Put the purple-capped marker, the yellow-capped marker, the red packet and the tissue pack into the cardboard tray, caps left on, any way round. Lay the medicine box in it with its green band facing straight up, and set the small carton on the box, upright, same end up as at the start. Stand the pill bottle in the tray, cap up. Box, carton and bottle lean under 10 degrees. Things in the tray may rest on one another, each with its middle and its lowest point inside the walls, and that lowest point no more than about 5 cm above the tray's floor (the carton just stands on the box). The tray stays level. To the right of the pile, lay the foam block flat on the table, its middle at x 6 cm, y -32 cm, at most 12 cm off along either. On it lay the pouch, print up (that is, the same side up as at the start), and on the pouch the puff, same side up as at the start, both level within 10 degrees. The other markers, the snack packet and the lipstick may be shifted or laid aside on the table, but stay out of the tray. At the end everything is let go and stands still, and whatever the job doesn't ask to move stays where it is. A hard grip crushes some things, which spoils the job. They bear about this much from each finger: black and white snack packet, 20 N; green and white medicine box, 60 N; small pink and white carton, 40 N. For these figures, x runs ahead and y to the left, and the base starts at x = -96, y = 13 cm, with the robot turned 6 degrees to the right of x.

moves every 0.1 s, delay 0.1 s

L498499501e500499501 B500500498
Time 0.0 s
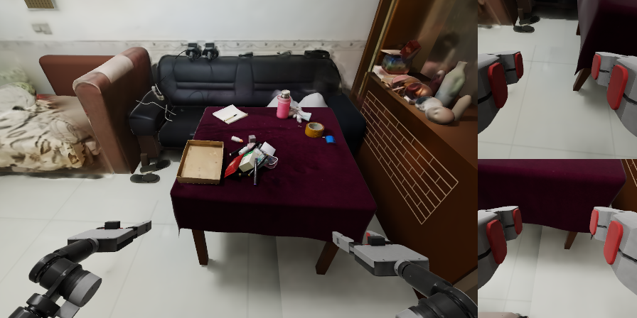C541 R604690363502566575600499498103e605629225 L395695380498569572600503500104e392627246 E500539

R498499500 L493498501498498500500e502499505
R498499500 L487495502497495501500e504497511
R498499500 L483490503497493501500e505496515
R498499500 L480487502495492500500e506495518
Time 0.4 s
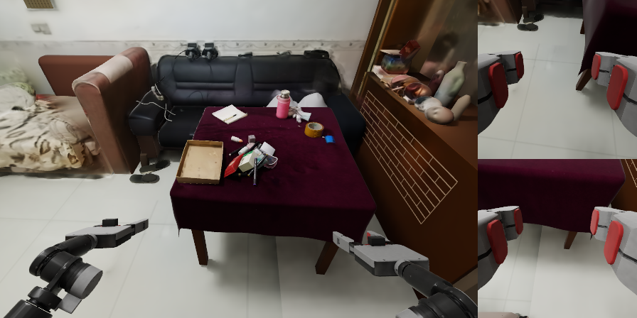C541 R604690363502566575600499498106e605629225 L390693381493572569600505505106e393626250 E500539

R497500500 L477484500494491500500e508492523
L478480498494491499500e510490525
L480479494493490498500e510488527
L484477490492490498500e510485529
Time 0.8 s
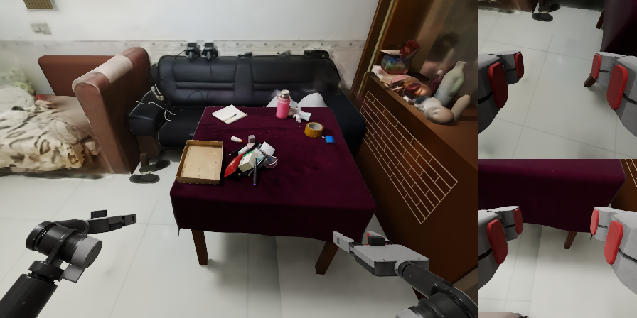C541 R604690363502566575600499498106e605629225 L379686379483578560598507519106e397622260 E500539

L489476485491490497500e511483530
L495474481490490496500e512481530
L501473478490492495500e512479529
L507473475491493494500e512478526
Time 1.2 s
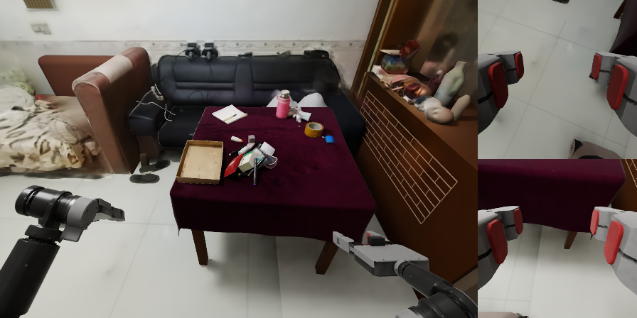C541 R604690363502566575600499498106e605629225 L375675370479587544595506532106e402615272 E500539

L511475471491494494500e512478523
L515474471491495493500e511477522
L517475471491496493500e510477520
L517476473492498495500e508479517
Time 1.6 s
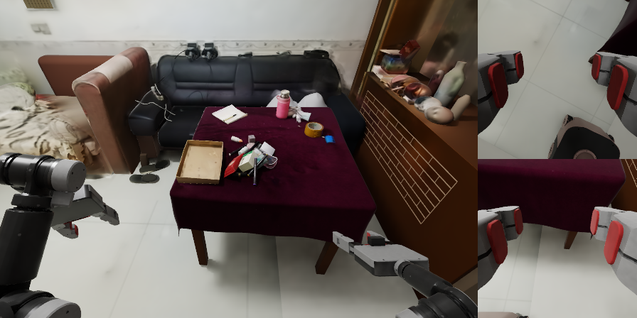C541 R604690363502566575600499498106e605629225 L380665357485594530592503539106e406606281 E500539

L517479476493499495500e507481514
L514483480494499495500e506484511
L511487485496499497500e505488507
L507492491e503494504
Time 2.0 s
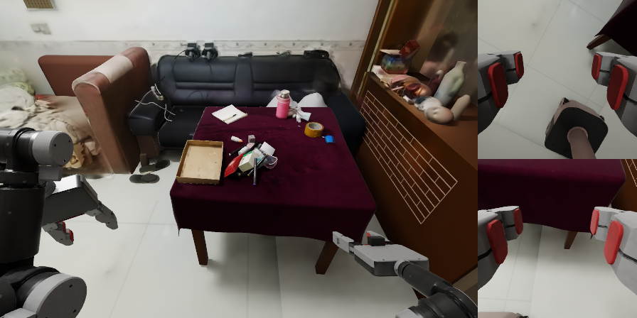C541 R604690363502566575600499498106e605629225 L386657348490597521592501540106e409600285 E500539

L504498497e501498501
L502500499
hold
hold
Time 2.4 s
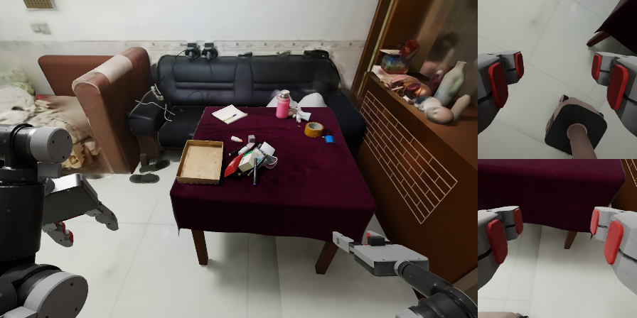C541 R604690363502566575600499498106e605629225 L387656347490597521592501540106e410599287 E500539

hold
B505499496
B510498492
B514497489
B518496487
B519496486
B519496485
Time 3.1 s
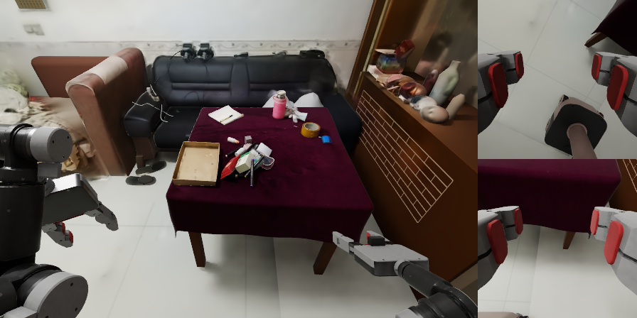C540 R600688366502566575600499498106e602627228 L383654349490597521591501541106e406597288 E500539

B519496485
B519495485
B519495485
B519495485
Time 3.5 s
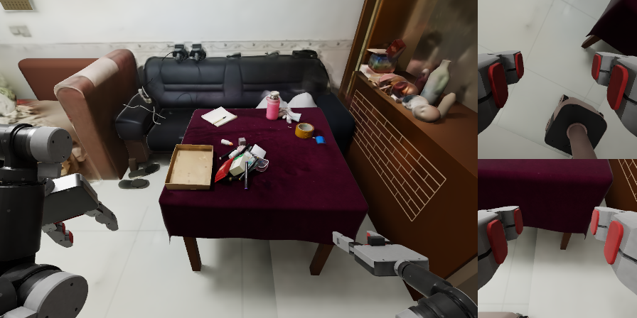C539 R610685365502566575600499497106e610624228 L393651351490597521592501540106e415593289 E500539

B519496485
B519496485
B519496485
B519496486
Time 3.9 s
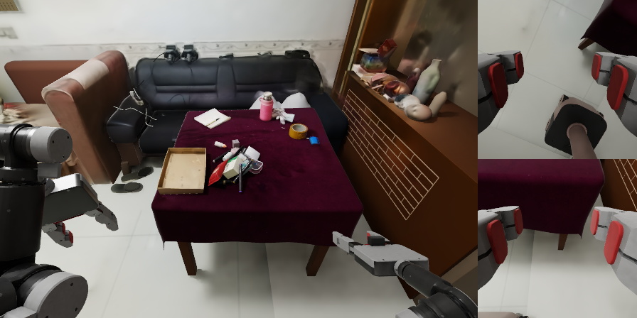C540 R606687368502566575600499498106e608626231 L389653351490597521591501541106e412596290 E500539

B519495486
B519495485
B519495485
B519496485
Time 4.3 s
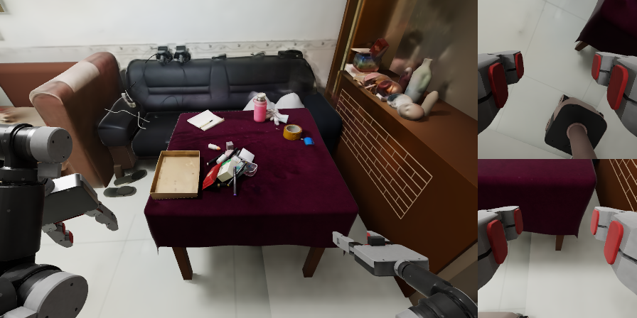C540 R608689367503566575600499497106e608628229 L391655353490597521592501540106e413598291 E500539

B519496485
B519496485
B519496485
B519496485
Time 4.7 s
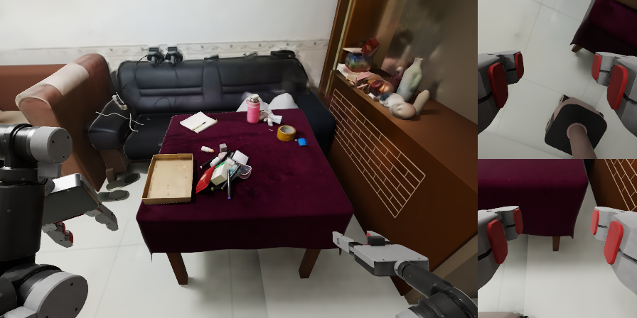C539 R605688366502566575600499498106e607627229 L388654351490597521592501540106e411597289 E500539

B519496485
B519496486
B519496486
B519495485
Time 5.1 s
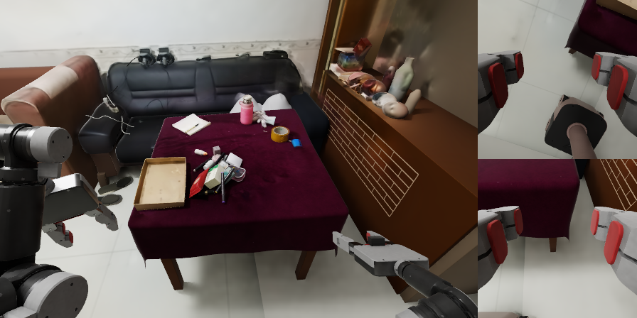C539 R604686367502566575600499498106e606625230 L387652351490597521591501541106e411595290 E500539

B519495485
B519495485
B519496485
B519496485
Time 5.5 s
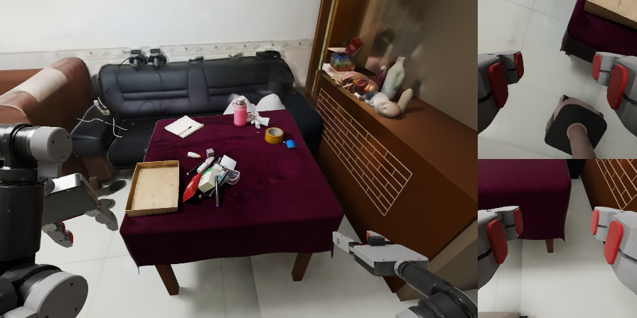C540 R603684365502566575600499498106e605623227 L386650348490597521591501541106e410593287 E500539

B519496485
B519496485
B519496485
B519496485
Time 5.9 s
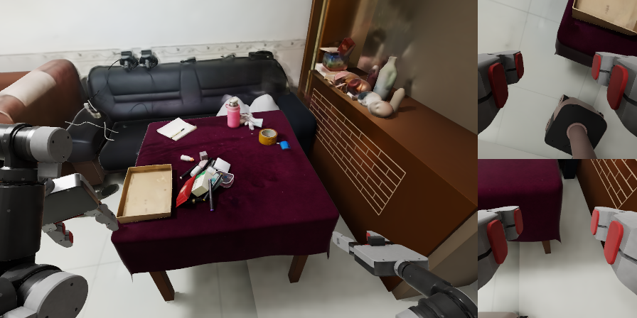C539 R606687366502566575600499498106e607627229 L389654350490597521591501541106e412596288 E500539

B519496486
B519496486
B519496486
B519496485
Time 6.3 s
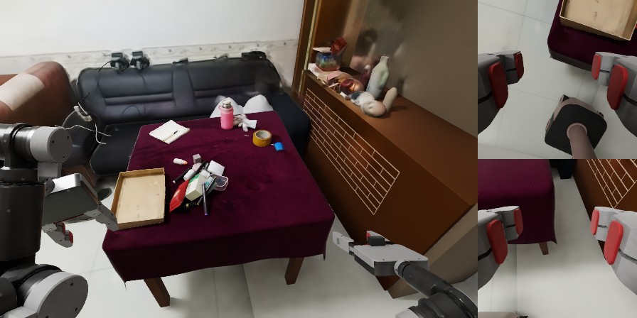C539 R608692366501566575600499499106e611631228 L391658348490597521591501541106e415601287 E500539

B519496485
B519496485
B519495485
B519495485
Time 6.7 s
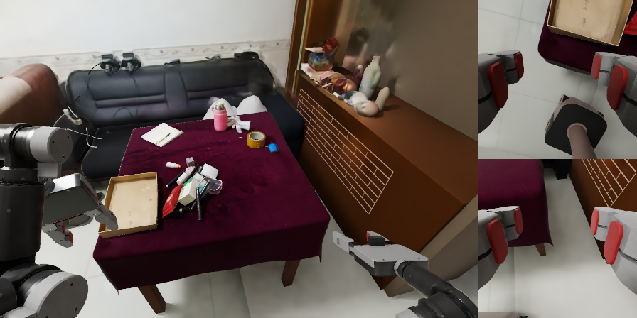C540 R605690363503566575600499496106e605629226 L388656351490597521592501539106e410598289 E500539

B519495485
B519496485
B519496485
B519496485
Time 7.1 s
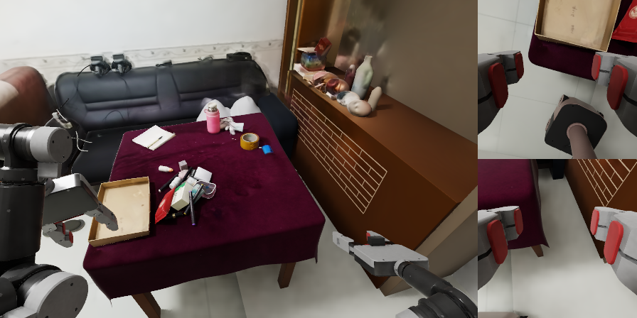C538 R606683370502566575600499497106e606623232 L389650356490597521592501540106e411592294 E500539

B519496485
B519496485
B519496486
B519496486
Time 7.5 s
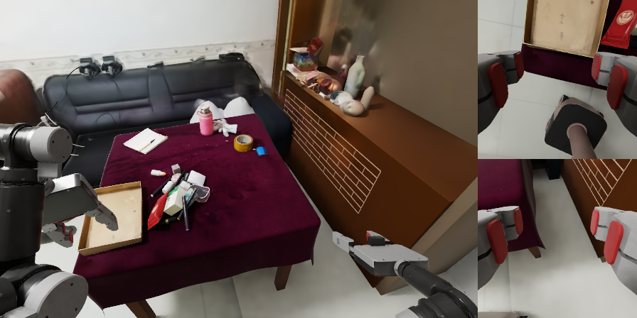C539 R605688368502566575600499498106e606627231 L388654353490597521591501540106e411597291 E500539

B519496485
B519496485
B519496485
B519496485
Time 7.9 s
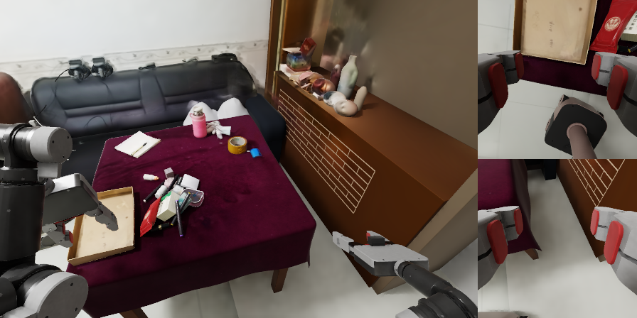C540 R606687365502566575600499498106e608626227 L389653348490597521591501541106e412595286 E500539

B519496485
B519496485
B519496485
B519496485
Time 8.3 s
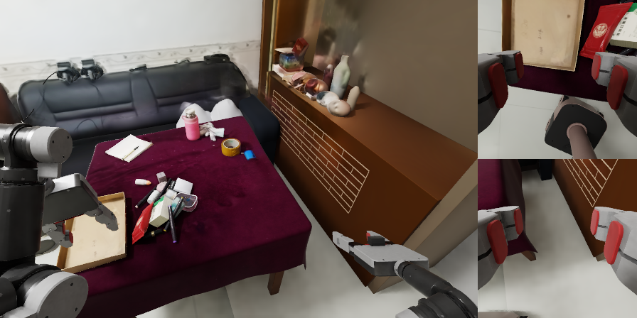C540 R609687367501566575600499499106e612626230 L392654349490597521591501541106e416596288 E500539

B520496486
B520496486
B520496485
B519496485
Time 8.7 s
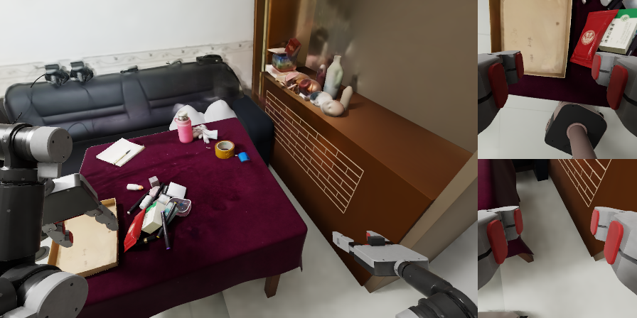C539 R606686369501566575600499499106e609626231 L389653351490597521591501541106e413595290 E500539

B519496485
B519496485
B519496485
B519496485
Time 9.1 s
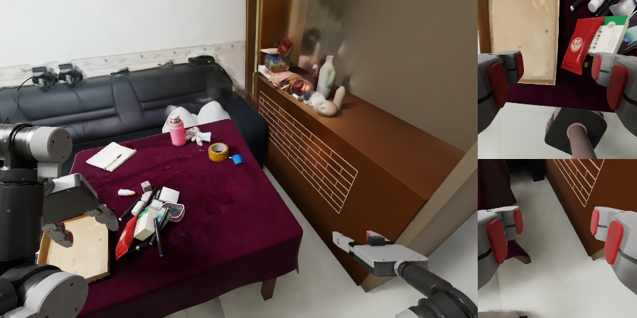C540 R605687367501566575600499499106e608627229 L388654350490597521591501541106e412596288 E500539

B519496485
B519496485
B519496486
B519496485
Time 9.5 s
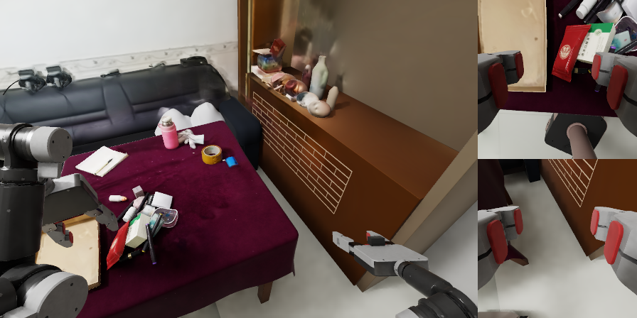C539 R605686370502566575600499498106e607625233 L388652353490597521591501541106e412595292 E500539

B519496485
B519496485
B519496485
B520496485
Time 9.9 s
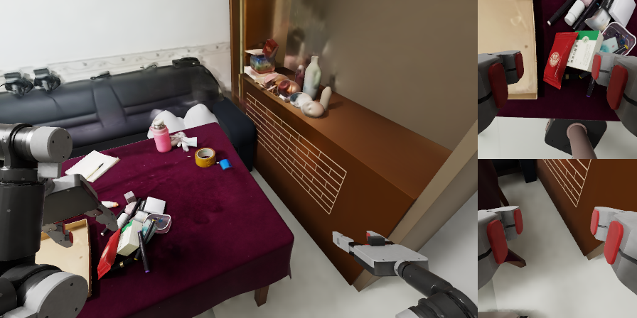C539 R608688364502566575600499498106e610627226 L391654347490597521591501541106e414597286 E500539

B520496485
B520497485
B519497485
B519497485
